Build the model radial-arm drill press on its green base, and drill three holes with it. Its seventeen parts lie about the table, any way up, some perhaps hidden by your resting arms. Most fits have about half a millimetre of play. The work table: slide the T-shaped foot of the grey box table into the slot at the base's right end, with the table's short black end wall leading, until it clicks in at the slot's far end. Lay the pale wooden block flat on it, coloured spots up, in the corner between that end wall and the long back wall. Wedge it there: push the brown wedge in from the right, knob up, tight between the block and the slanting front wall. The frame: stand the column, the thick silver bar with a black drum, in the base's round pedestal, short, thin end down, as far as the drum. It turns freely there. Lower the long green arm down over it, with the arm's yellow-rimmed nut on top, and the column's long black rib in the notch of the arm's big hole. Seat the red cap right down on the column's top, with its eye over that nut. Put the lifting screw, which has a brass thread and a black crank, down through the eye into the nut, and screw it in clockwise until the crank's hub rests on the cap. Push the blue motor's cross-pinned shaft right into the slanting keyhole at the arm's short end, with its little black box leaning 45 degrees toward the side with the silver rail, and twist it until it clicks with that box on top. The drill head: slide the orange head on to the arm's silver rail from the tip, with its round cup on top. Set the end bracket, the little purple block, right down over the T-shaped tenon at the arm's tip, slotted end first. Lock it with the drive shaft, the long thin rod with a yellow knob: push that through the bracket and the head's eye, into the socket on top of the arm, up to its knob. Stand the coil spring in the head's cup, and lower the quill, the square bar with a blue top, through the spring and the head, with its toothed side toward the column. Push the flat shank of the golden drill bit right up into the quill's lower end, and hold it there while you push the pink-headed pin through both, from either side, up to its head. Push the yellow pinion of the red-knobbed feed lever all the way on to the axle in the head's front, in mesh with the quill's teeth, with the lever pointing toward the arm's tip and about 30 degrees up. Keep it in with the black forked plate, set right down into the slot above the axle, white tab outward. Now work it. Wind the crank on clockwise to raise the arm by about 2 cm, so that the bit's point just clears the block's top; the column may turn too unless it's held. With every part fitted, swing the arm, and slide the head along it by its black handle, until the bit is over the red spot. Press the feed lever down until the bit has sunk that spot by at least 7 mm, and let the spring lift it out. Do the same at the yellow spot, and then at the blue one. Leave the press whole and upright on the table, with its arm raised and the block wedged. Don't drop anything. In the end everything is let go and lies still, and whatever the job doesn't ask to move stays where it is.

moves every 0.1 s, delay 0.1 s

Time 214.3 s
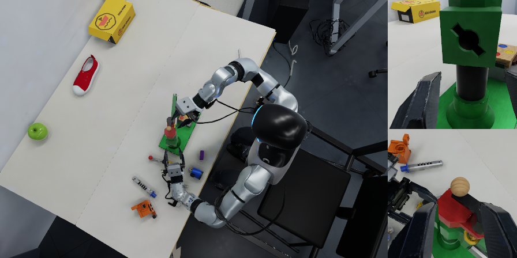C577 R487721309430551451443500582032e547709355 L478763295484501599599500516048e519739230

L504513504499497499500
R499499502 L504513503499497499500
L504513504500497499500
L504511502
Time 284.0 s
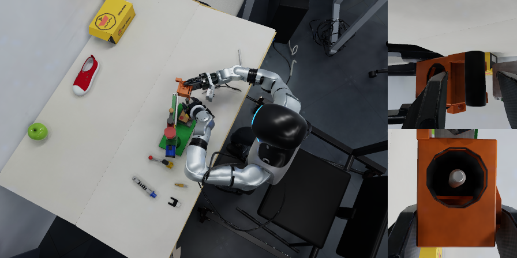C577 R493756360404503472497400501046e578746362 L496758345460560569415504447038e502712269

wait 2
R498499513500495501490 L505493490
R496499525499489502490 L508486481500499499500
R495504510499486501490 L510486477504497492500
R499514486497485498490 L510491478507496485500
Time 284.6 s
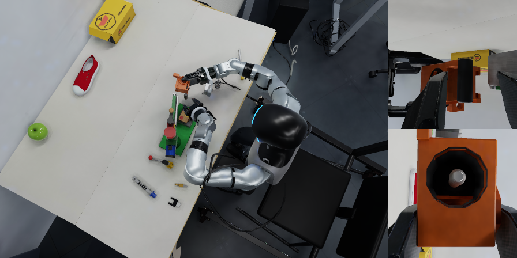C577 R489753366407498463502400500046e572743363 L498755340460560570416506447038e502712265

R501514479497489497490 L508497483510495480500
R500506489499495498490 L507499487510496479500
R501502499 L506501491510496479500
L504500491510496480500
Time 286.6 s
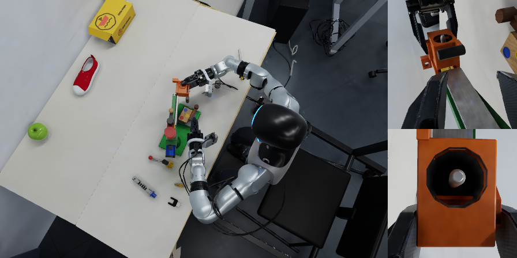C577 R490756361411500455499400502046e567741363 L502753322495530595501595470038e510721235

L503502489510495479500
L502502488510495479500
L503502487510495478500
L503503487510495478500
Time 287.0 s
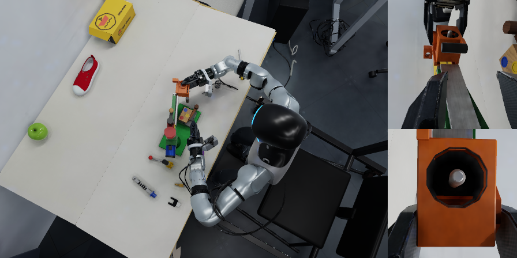C577 R490756361411500455499400502046e567741363 L502752319495519598524596483038e511722233

L503503487510495478500
L503503487510494478500
L503503487510495478500
L503503487510495478500
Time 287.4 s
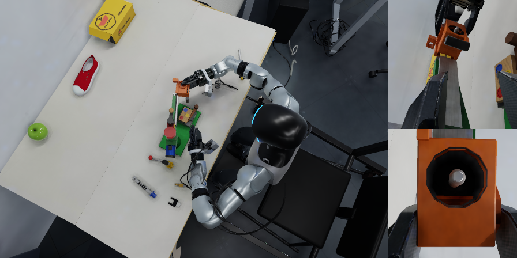C577 R490756361411500455499400502046e567741363 L503752315493508599546589497038e513724232

L503503488511495478500
L504503488511495477500
L503503488510495478500
L502503488509495480500
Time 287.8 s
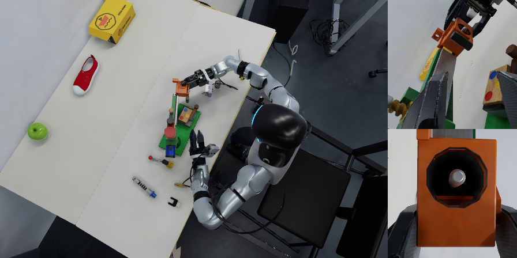C577 R490756361411500455499400502046e567741363 L503752310487496599567573512038e514727231

L502503490507496484500
L503503491506496484500
L503504490507496483500
L503504491506496484500
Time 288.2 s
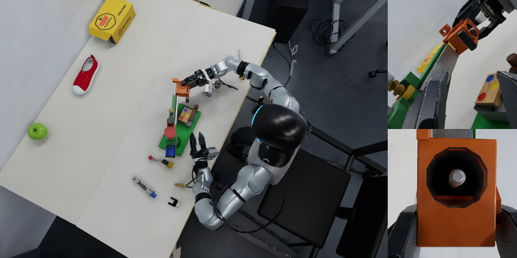C577 R490756361411500455499400502046e567741363 L503752308482490598576562520038e514729230

L502504493503498489500
L501504495501499494500
L502505496500499496500e504503496
L502505497499499496500
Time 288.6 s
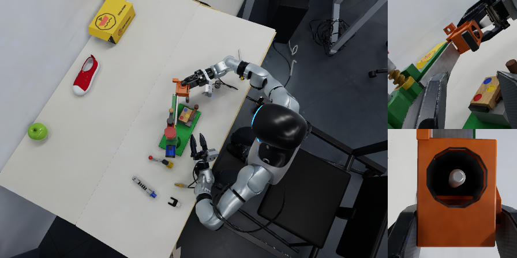C577 R490756361411500455499400502046e567741363 L503752307480488597580556523038e515730230

L502503498
L502502499
L501503498
L501503498
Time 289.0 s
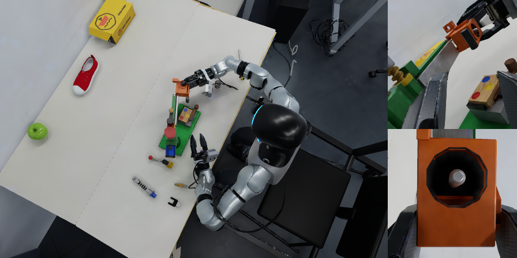C577 R490756361411500455499400502046e567741363 L503753307479489597580555524038e516730229

L501502498
L501501499
hold
hold
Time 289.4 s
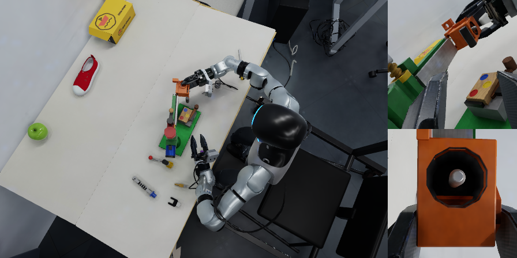C577 R490756361411500455499400502046e567741363 L503753307479489597581554523038e516730229

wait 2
R501502499
R503503499500499501490
R502503496
R502504494
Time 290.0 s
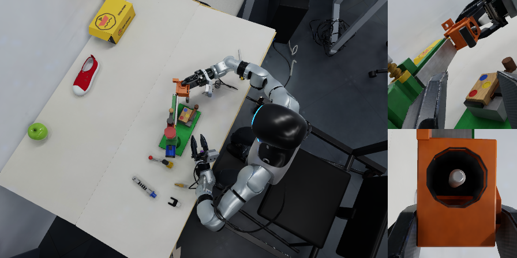C577 R490757361411499455500400502046e567741363 L503753307479489597581554523038e516730229

R501502494
R500500496
R500498499
hold
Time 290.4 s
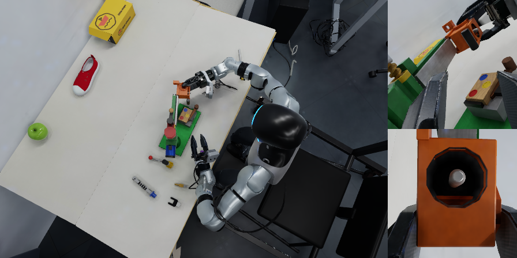C577 R490757359411500454500400502046e568742362 L503753307479489597581554523038e516730229

hold
hold
hold
R500500501499501500490
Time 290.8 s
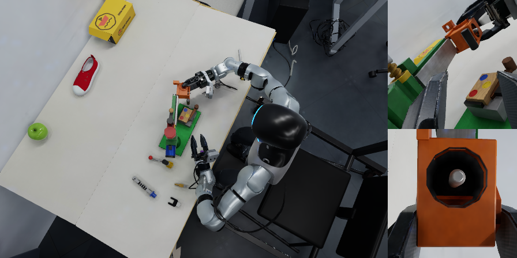C577 R490757359411499454500400502046e568742362 L503753307479489597581554523038e516730229

R499500501
R499499499
R499500495
R499499492
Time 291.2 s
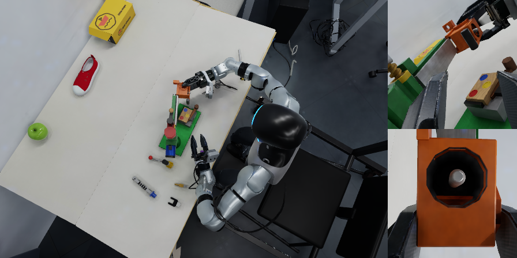C577 R490757359411499455500400502046e569742362 L503753307479489597581554523038e516730229

R499499491
R499498492
R499499491499499500490
R499499491
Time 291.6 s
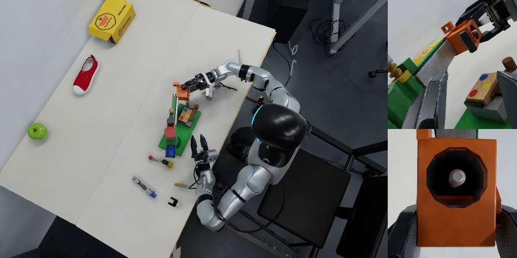C577 R490757356411499454500400503046e570744362 L503753307479489597581554523038e516730229

R499499492
R499499491
R499499491
R499499491500499500490
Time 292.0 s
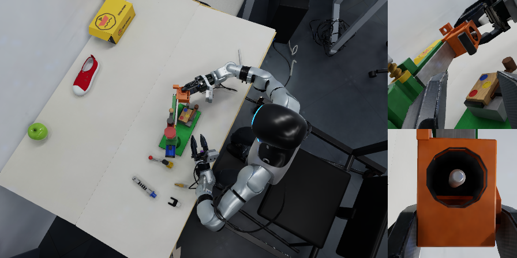C577 R490757353411499454499400503046e571745362 L503753307479489597581554523038e516730229

R499498491
R499499491
R499499491
R499499491
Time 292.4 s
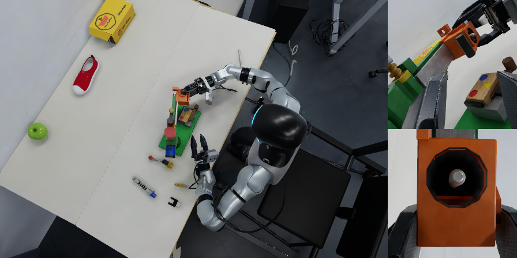C577 R490757351411500454499400503046e572746361 L503753307479489597581554523038e516730229

R499499490
R499499491
R499499491
R500499490
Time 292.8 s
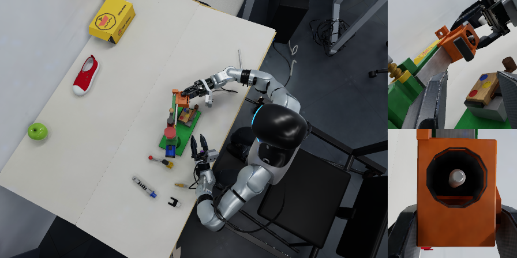C577 R490757348411500454499400503046e573747361 L503753307479489597581554523038e516730229

R500499490
R499498490
R499499490
R499499491
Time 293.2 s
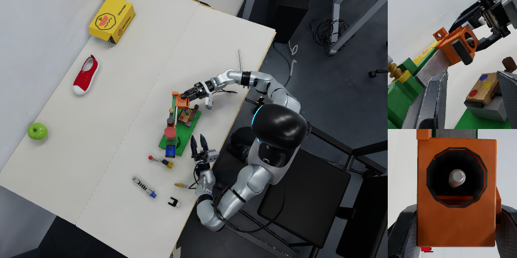C577 R489757346411500454499400503046e574748360 L503753307479489597581554523038e516730229

R500499490
R500499489
R500498488
R499498488
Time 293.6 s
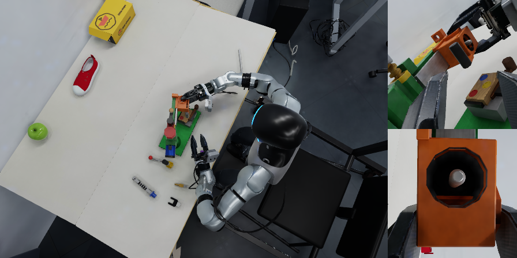C577 R489757344411500455499400503046e574749359 L503753307479489597581554523038e516730229

R499499490
R500499493
R500499494
R500499494
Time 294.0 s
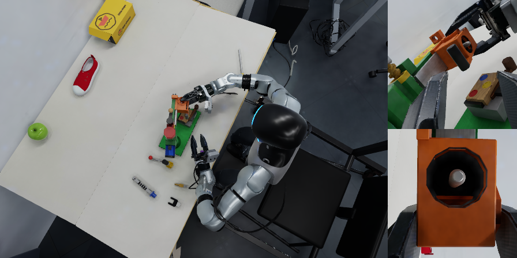C577 R489757343411500455499400503046e575750359 L503753307479489597581554523038e516730229

R500499494
R500499494
R501499494
R501499494
R501499495
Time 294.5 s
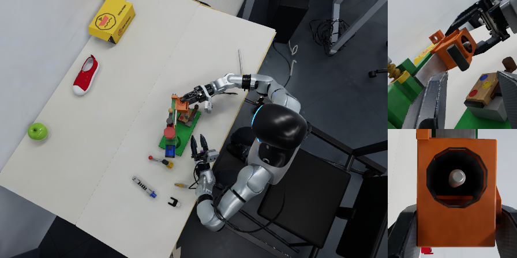C577 R489757343410500456499400503046e575750359 L503753307479489597581554523038e516730229

R500500500500500500490
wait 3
R507501499500505500490
R513503498501510499490
R517501496501514499490
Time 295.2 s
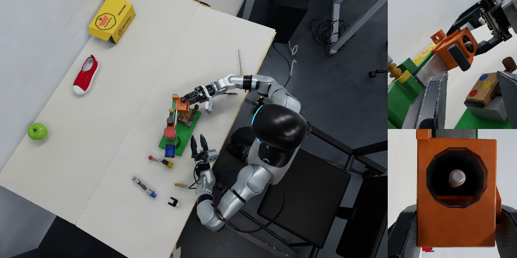C577 R491757342408499460499400504046e578752358 L503753307479489597581554523038e516730229

R516499494502514499490
R516499494502515500490
R516499494502515500490
R510499497502510500490
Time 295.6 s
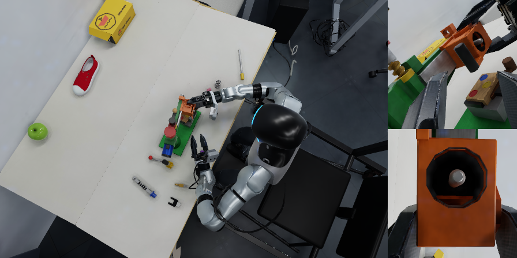C577 R497757339403500476499400504046e587756353 L503753307479489597581554523038e516730229

R509499496502509500490
R509500495502508500490
R511500494502509500490
R507500496502506500490
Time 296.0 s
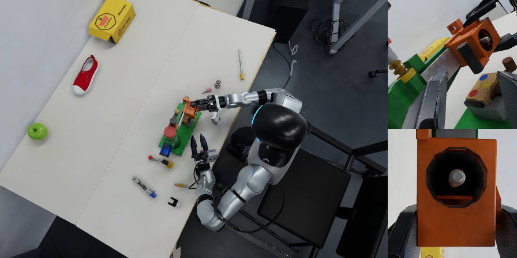C577 R501757337401501486499400504046e591760348 L503753307479489597581554523038e516730229

R506500497502506500490
R506501496501506500490
R508501496501507500490
R508501495501507500490
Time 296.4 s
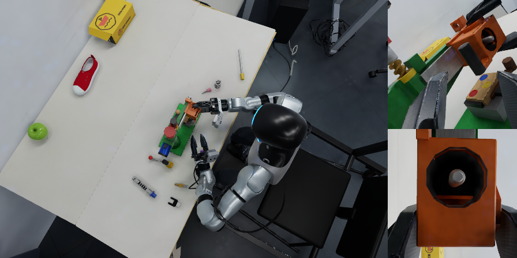C577 R503757336400501493499400504046e593761344 L503753307479489597581554523038e516730229

R507501496501506500490
R505501497501504500490
R503501498
R502501499
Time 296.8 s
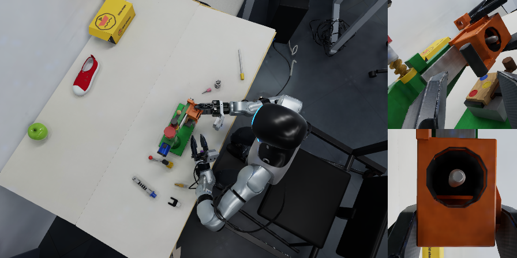C577 R504757335400500496499400503046e594762342 L503753307479489597581554523038e516730229

R502501499
R502501500
R502501500
hold
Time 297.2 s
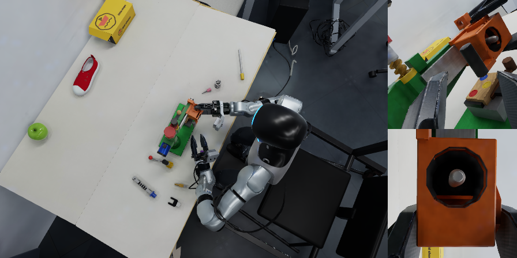C577 R504757335400501497499400503046e594762342 L503753307479489597581554523038e516730229

hold
hold
hold
hold
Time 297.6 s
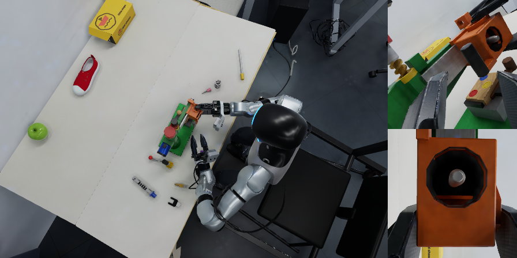C577 R504757335400500497499400503046e594762342 L503753307479489597581554523038e516730229

R500501499500500499525
R500501499500500499525
R500501499500499499521
R500502498500499499505
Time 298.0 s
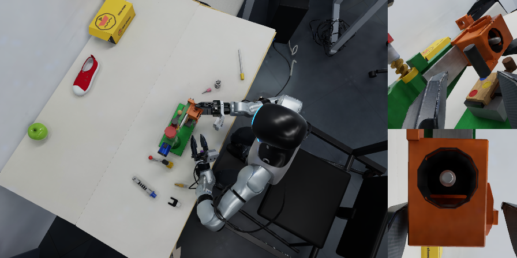C577 R504757335400500498500400503069e594762342 L503753307479489597581554523038e516730229

R500502498
hold
hold
hold
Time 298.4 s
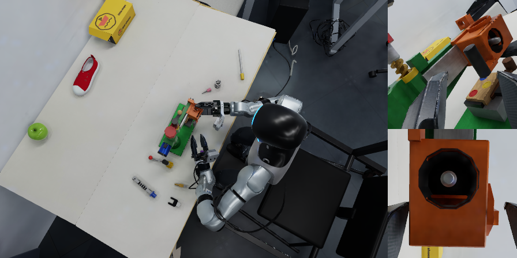C577 R505758335400502498498400503070e597761342 L503753306479490597581554523037e516729229

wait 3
R512502501 L500503498496500498496
R525503501 L501506497491500496500
R529496513 L502509495487499494500
R524487525500499503500 L503510495486499493500
R519485530500499503500 L503509495486499493500
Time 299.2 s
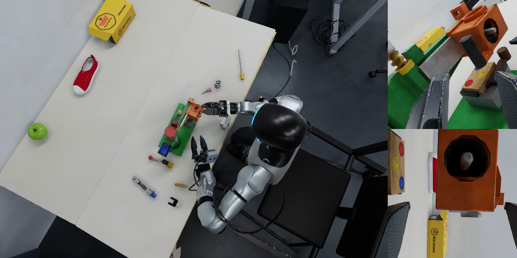C577 R513759339400503498497400502070e603758344 L503755305478503598583553517034e517725227

R515485533499500503500 L503510496486499493500
R513484537499501503500 L503510495486498493500
R511485538 L503511495486498493500
R511486541 L503511495486499493500
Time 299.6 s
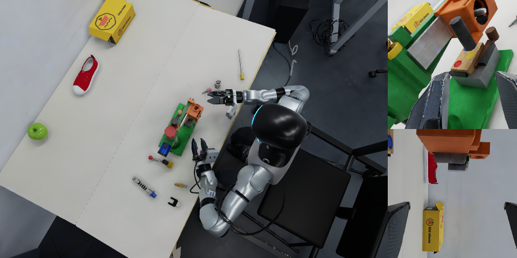C577 R518755350400503497497400502070e609749350 L504758303477520595586549510034e518720226

R511485542 L504511495485499492500
R511485541 L503510494486499492500
R511484542 L504511494486498492500
R512484543 L504511494485499493500
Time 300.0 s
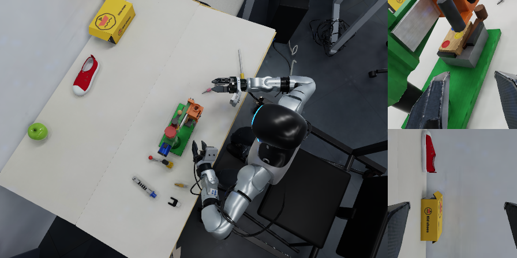C577 R522753362400503497497400503070e612741355 L504761302479537590590543503034e519715225

R512485542 L503510494486499494500
R507487529 L503511493483499492500
R503490516 L504513492481498491500
R501492508 L504514490479498490500
